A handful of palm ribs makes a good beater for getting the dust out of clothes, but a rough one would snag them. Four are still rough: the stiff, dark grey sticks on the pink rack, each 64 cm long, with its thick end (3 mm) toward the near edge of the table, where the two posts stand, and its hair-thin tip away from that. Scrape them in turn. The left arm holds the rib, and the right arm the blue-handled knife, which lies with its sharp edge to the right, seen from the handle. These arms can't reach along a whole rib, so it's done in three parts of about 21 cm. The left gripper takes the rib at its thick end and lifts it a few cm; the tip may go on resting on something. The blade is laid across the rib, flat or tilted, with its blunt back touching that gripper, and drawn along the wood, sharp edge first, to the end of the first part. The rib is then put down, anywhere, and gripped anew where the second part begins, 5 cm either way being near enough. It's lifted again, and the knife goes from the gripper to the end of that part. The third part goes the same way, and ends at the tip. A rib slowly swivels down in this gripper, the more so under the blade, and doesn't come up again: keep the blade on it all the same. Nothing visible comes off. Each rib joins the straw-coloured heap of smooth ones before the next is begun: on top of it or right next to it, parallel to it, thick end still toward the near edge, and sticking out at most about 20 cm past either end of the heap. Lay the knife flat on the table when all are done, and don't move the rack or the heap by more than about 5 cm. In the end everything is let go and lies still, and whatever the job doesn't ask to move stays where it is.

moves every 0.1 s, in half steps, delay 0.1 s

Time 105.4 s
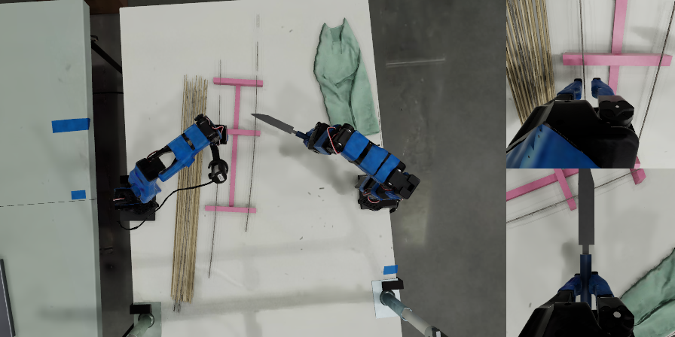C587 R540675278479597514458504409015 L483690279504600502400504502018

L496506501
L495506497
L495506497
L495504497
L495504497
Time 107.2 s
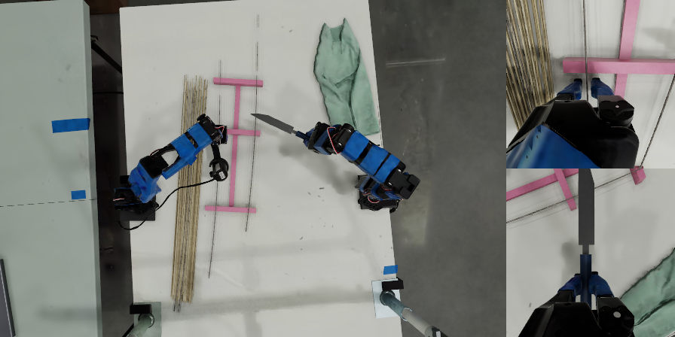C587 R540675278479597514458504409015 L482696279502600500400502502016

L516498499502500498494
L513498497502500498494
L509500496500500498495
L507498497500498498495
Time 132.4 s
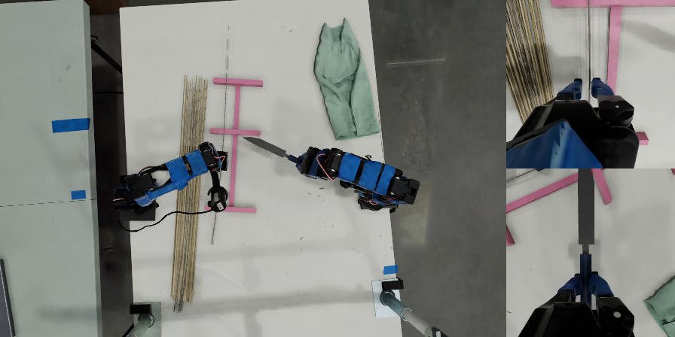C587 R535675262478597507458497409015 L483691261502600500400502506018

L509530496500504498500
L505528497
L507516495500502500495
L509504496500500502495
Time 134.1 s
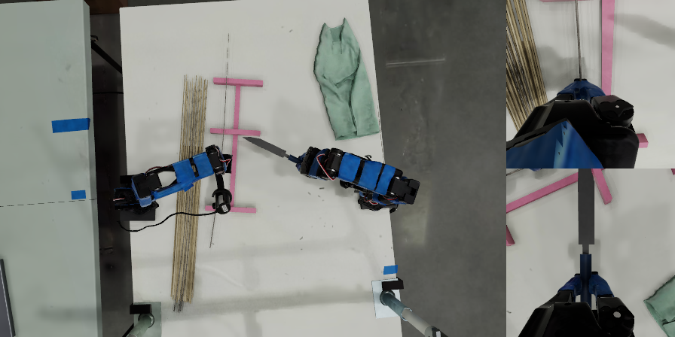C587 R535675262478597507458497409015 L486692259503600501400502508002

L515478444504516482500
R490500488500500502490 L518480442504516480500
R480500478499498504490 L517480434502514480500
R479500475499498506490 L518478430500516480500
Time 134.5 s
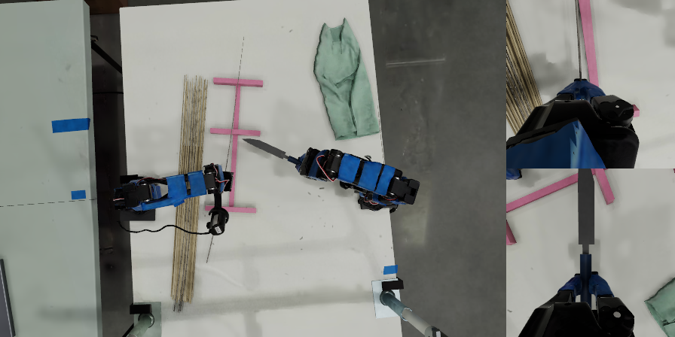C587 R535675260478597507459497409015 L489687247513599502402513518002

R472502468497498505490 L518478430498518479500
R466504456495496505490 L518478430496518479500
R468504457495496503490 L517482436496516481500
R465504452495496505490 L513482446495514483500
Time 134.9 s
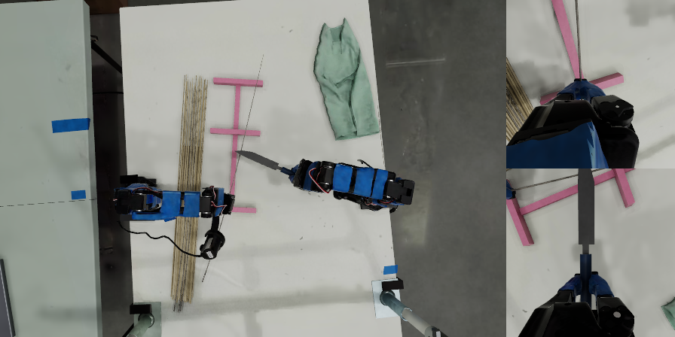C587 R530675253476597504461494408015 L492684234526597499407525528002

R461506441495496503490 L512482449495514485500
R469504453496496501490 L511486464497510487500
R470504455496494501490 L508496483497504493500
R467504450496496501490 L503504495
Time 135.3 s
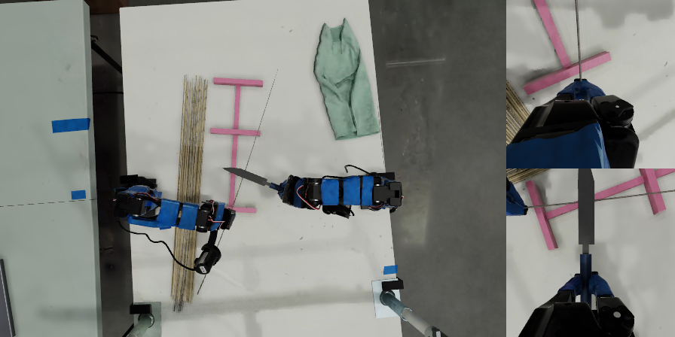C587 R523675243473596500464490407014 L493682226532595495411531534002

R471504453495496503490 L502506498500500500500
R475504462497496504490 L500504498
R478506467
R480502469498498502490
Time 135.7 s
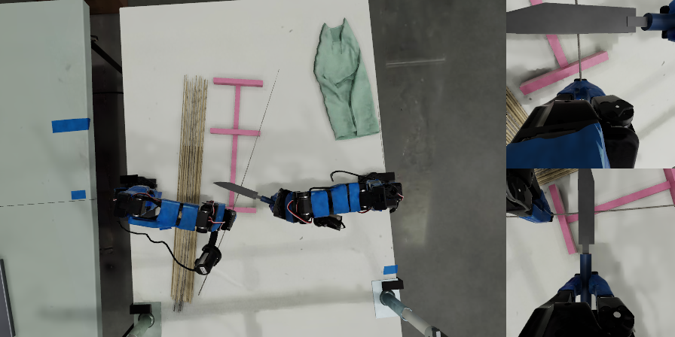C587 R517676235471596497468487406014 L494682225533594494412533534002

R486506479
R493506482
R497508483498500500490
R499510485
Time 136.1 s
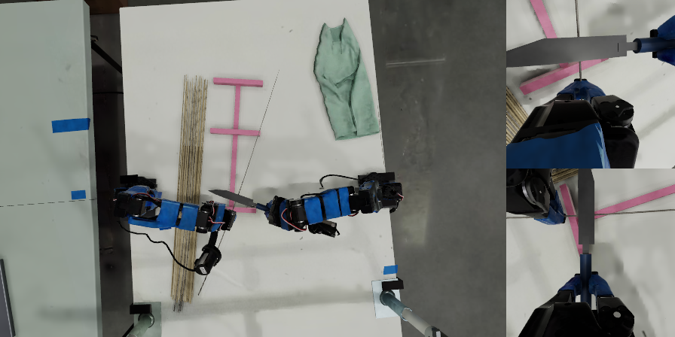C587 R515677231472596495468486406014 L494682225533594494412533534002

R499510485
R499510485498502502490
R497508485
R496500489
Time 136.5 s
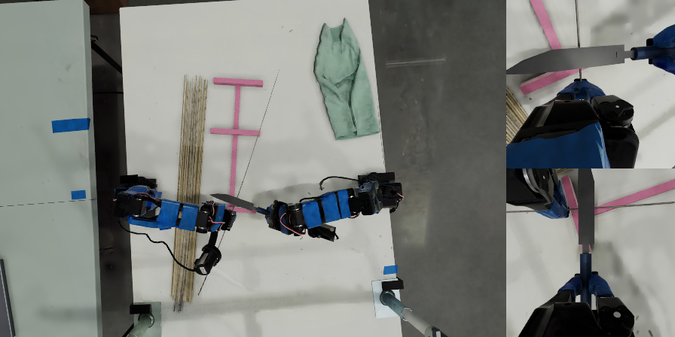C587 R515679228473596495468486406014 L494682225533594494412533534002

R497500495
R496498497
R496498497
hold
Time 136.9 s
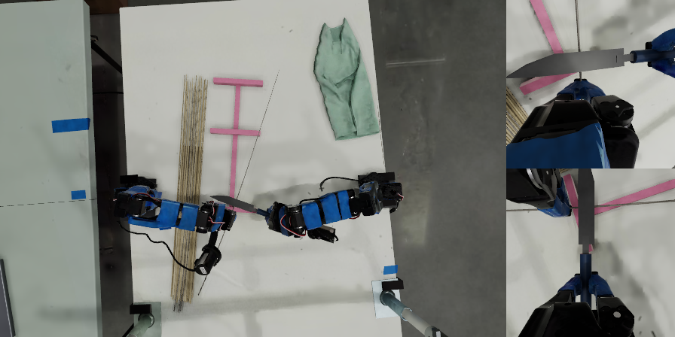C587 R515680227473596494468486406014 L494682225533594494412533534002

R496496497
R498498500
hold
hold
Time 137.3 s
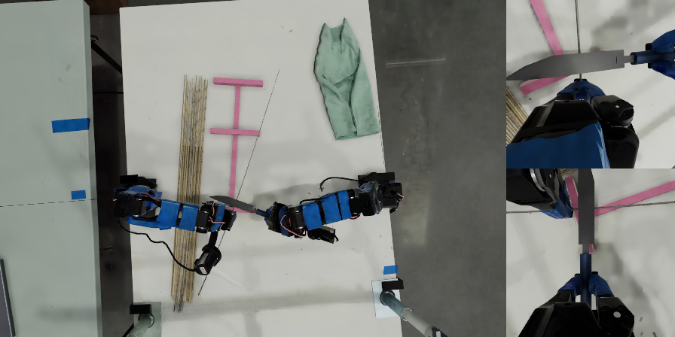C587 R515679227472596494468485406014 L494682225533594494412533534002

hold
hold
R500514490498500500490
R498526479
R504522470496500497490
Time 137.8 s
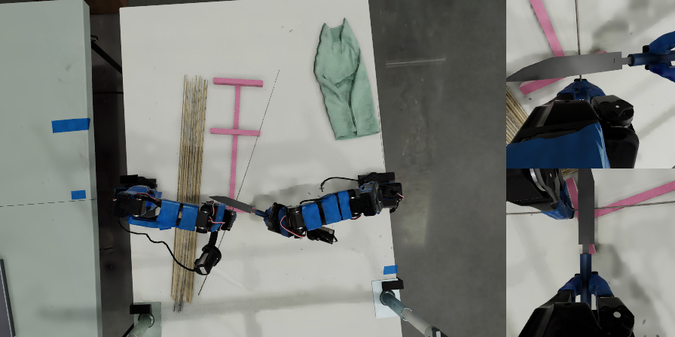C587 R515682225471596493468484407015 L494682225533594494412533534002

R507510467496500499490
R507508475
R505506487
R510504512 L501498504
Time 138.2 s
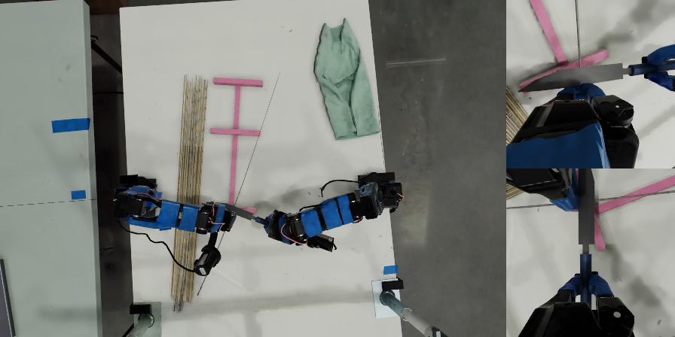C587 R515682221470595491466481408015 L494682225533594494412533535002

R514502533505498497490
R521502555505506495490
R521502566505510497490
R523504568505512497490
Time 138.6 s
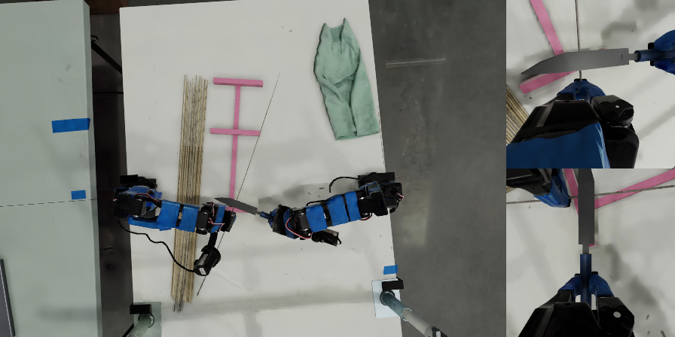C587 R518682227471595493466483408015 L493682225532594494412532535002

R521504566505512497490
R521508566505512495490
R519506565505512495490
R519508565505512495490
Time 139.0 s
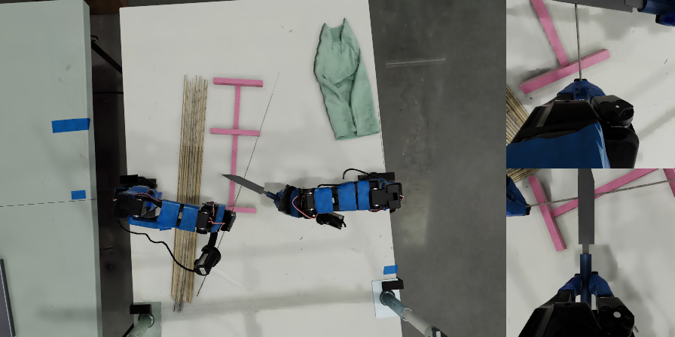C587 R522682239472596498458486410015 L493683225532595494412532535002

R519510565505512497490
R521510566505512497490
R521510566505512495490
R524510564503512495490
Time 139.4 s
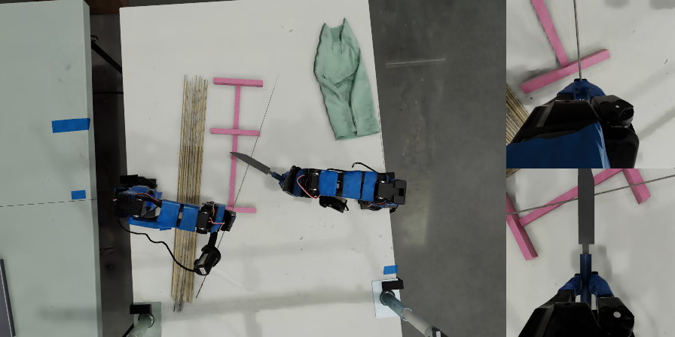C587 R526684252474596504451490413015 L493683225532595494412532535002

R524512562503514496490
R518490551503510496490
R513466537503506496490
R521460539505496497490 L492498509499494504500
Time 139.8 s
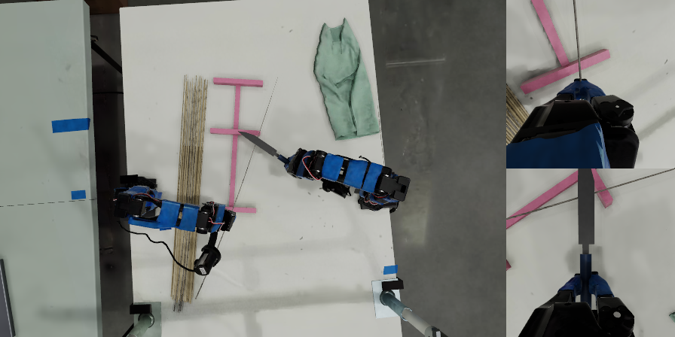C587 R530682263476597508445493417015 L493683225532595494412532535002

R532468545507488493490 L482496517498486508500
R543476552508486491490 L473494523499480514500
R544476554508484491490 L464498525498478520500
R538484544506488491490 L462500527498476520500
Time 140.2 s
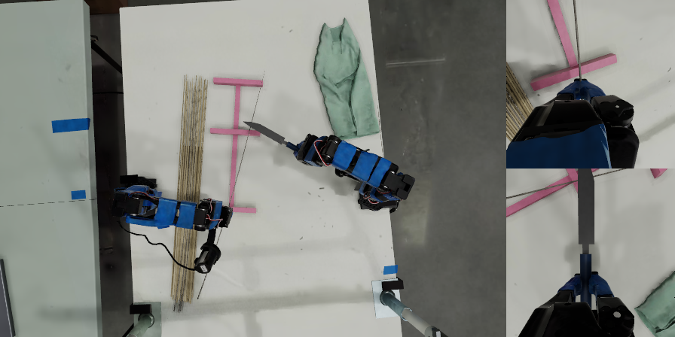C587 R536677272479597510453500412015 L490682228527596496407527526002

R529490537504492493490 L460500529500474522500
R517496518501494494490 L463518531501478525500
R507500507 L469534534501480525500
R504502501 L480554531502490523500
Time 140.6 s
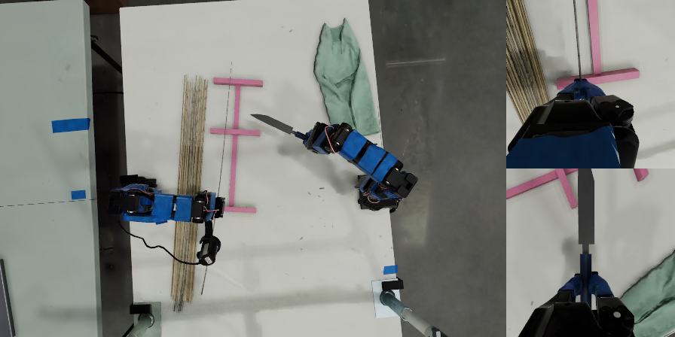C587 R540675277481597512458503409015 L484683234513599500402513511002

R504502501 L491566523500500518500
R504502501 L492560509501504515500
R504504501 L493546496500502510500
R504502501 L493524494501502504514
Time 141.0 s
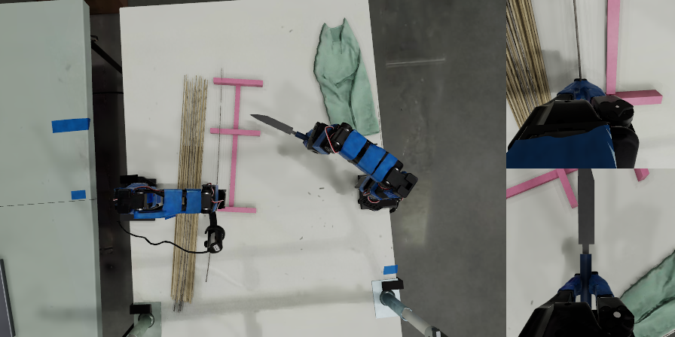C587 R540675277482598512459503409015 L482695238504600500400504508002

L491508496500502502511
L494482509500500502509
L498462522
L501468547
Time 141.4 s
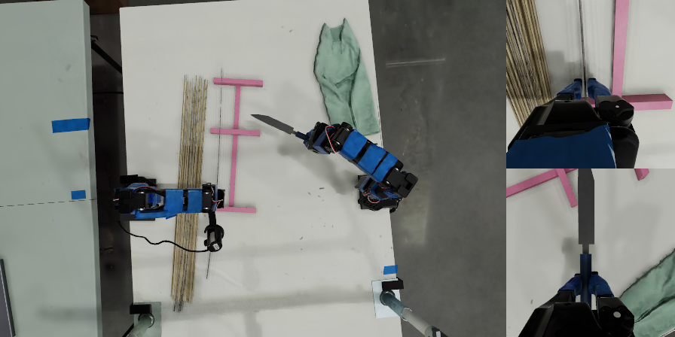C587 R540675277482598512459503409015 L481694238501600500400501509013

L501482567500496500500
L497492563500494502500
L497496563500494502500
L497504567
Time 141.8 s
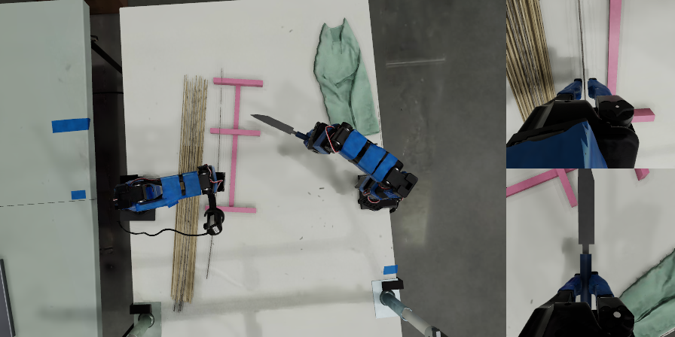C587 R540675277482598512459503409015 L482690250504600501400504508013

L497506575499494504500
L497504544
L495504544
L496504552500498502500
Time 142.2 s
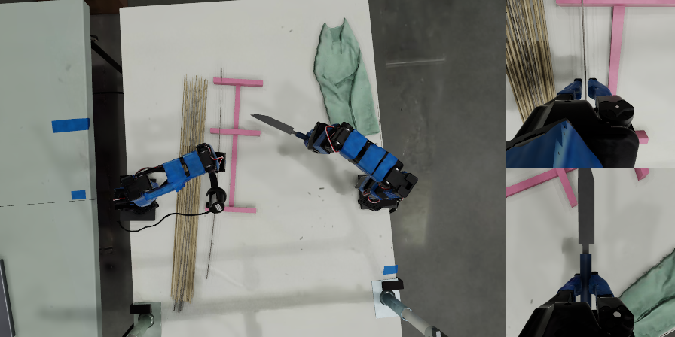C587 R540675277482598512459503409015 L482690262504600501400503505013

L495506556
L497504544
L497506524
L496506520497498504505
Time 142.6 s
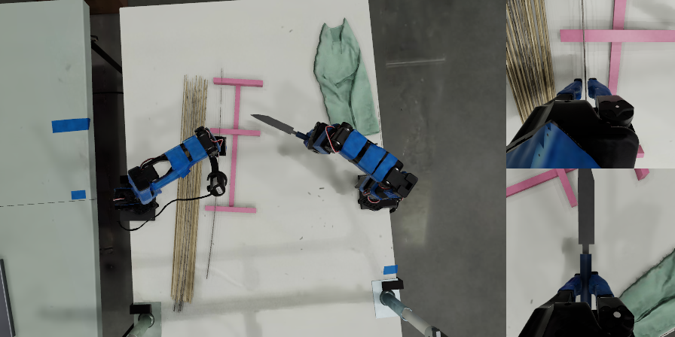C587 R540675277482598512459503409015 L482690271504600502400504503013

L496504520497500504505
L498502522
L496504518
L497504514
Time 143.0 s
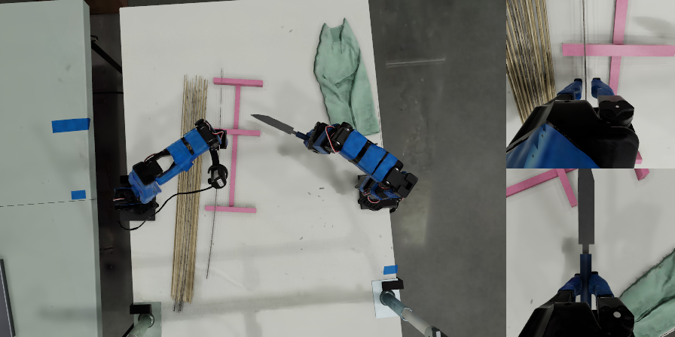C587 R540675277482598512459503409015 L482690276504600502400504503018

L497504514
L497504514
L495504513498498502500
L495504505
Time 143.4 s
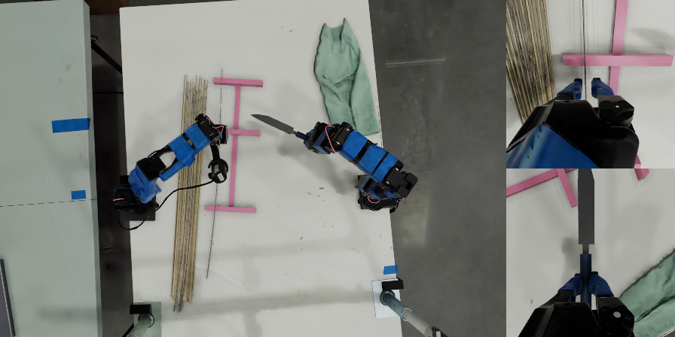C587 R540675277482598512459503409015 L482691279504600502400504502018

L496502501
L498504498
L496502497
L496502497
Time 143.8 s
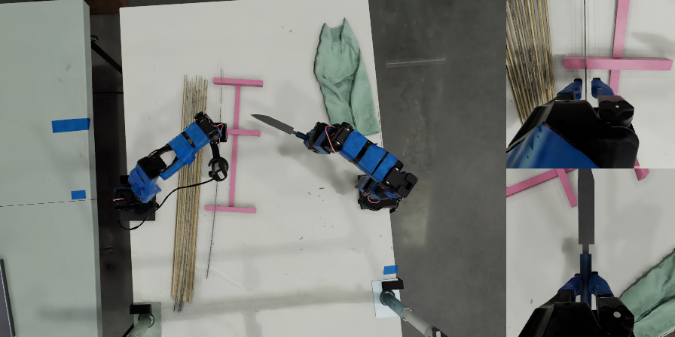C587 R540675277482598512459503409015 L482691280504600502400504501018

L496502497
hold
hold
hold
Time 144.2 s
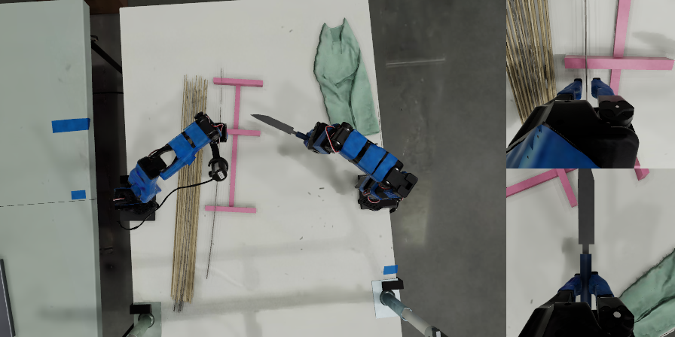C587 R540675277482598512459503409015 L482691279503600502400503501018

L502514498500502500500
L505526497500504500500
L505530497
L505528497
L507516497500500500495
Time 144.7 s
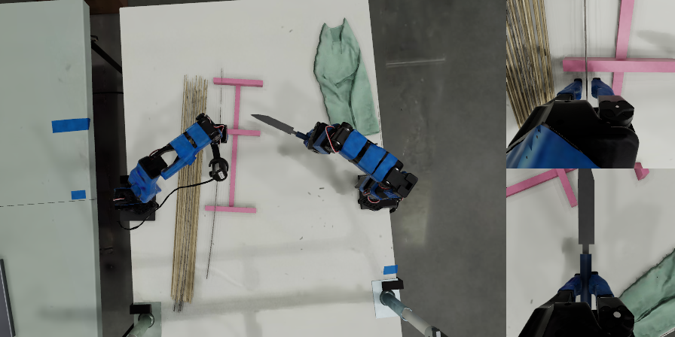C587 R540675277482598512459503409015 L482695279503600501400503502018

L509506496500500502495
L513500497500500500492
L515500497500500500494
L509502496500500500494
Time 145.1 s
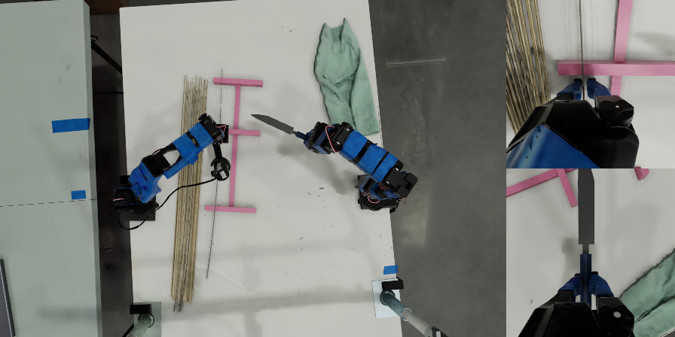C587 R540675277482598512459503409015 L483696280503600501400503503010

L507502495500500500495
L505500497500500500495
L503500496
L503500496
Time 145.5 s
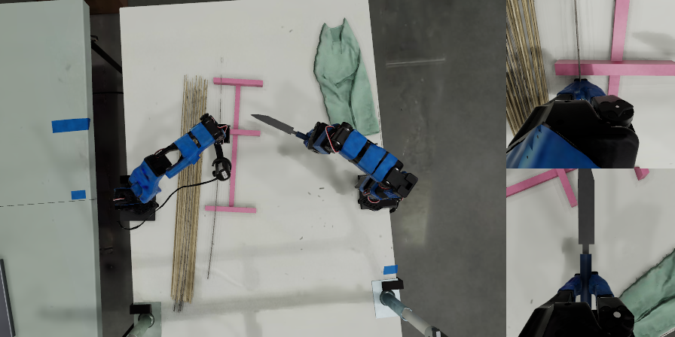C587 R540675277482598512459503409015 L484696280503600501400503503002

L503500496
L505500497500500500506
L505480495502500498500
L504460489503502496500
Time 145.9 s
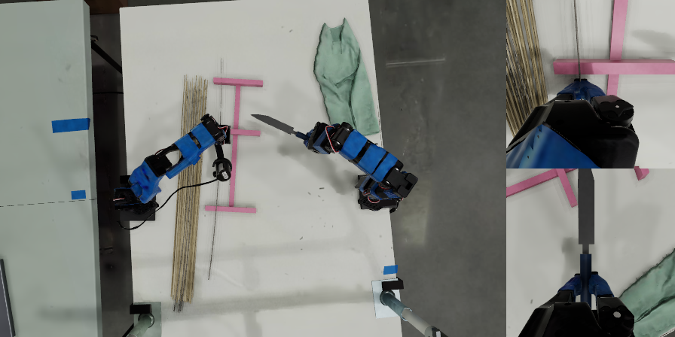C587 R540675277482598512459503409015 L484696279501600500400501503002

L509460465506506491500
L515466444509508484500
L514480450507510487500
L515482448507510487500
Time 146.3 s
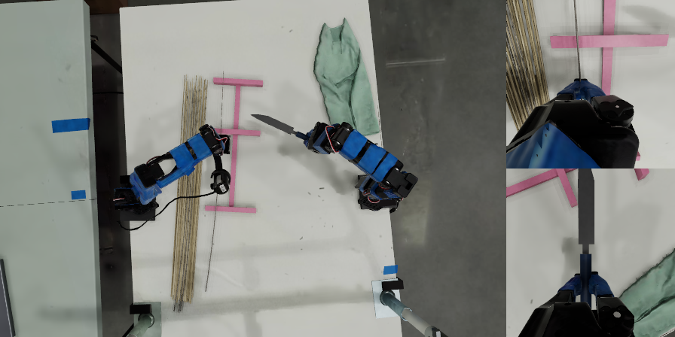C587 R540675277482598512459503409015 L485690271506600503400506507002

L515484438505510485500
L513482435505512485500
R491502486500500502490 L515482438504512482500
R482504470499498504490 L515484434502512482500
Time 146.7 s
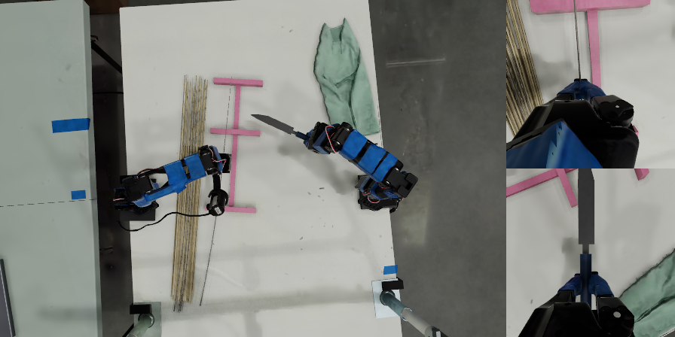C587 R540675277482598512459503409015 L488688259515599505402514513002

R480506465 L515484436501512484500
R472500456499494506490 L515484434499512484500
R466500444498494508490 L514482429498512481500
R468500445498494508490 L513484435497512483500
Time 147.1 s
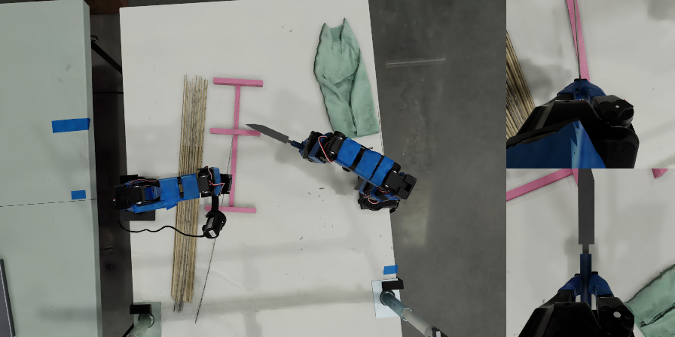C587 R537676270482598509460501408015 L490685246525597504405524519002

R466500444496494507490 L513484437495512485500
R461498439496494509490 L513486435495512485500
R463500441496492507490 L512488439495514485500
R465502440495492505490 L510488451494510489500
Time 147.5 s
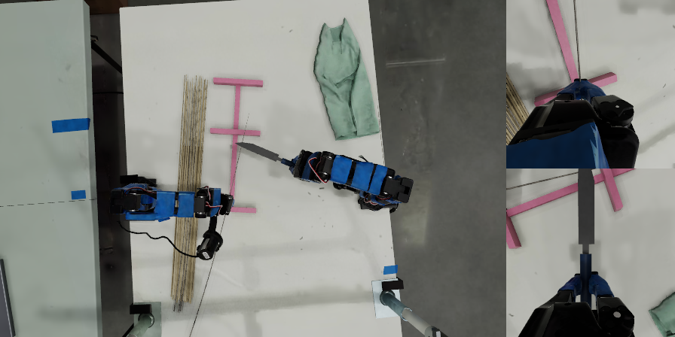C587 R530676259477597506463497407015 L493683234534594498409534526002

R464502436495492505490 L509490457494508491500
R467502440495492503490 L509492465496508491500
R467502440495494503490 L508496481497504493500
R466502436495494503490 L505500495
